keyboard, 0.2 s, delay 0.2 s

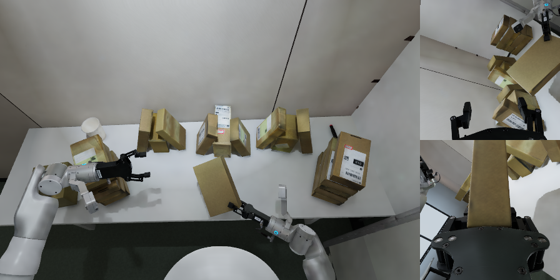R 51 883 235, -87 0 49, 29 81 51, 48. L -236 671 302, 97 12 19, -1 88 -48, 70. Camera 1030, -4 87 50, 100 4 0

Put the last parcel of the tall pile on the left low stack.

R> a5 r18 w13 i7 q3 l3 x44
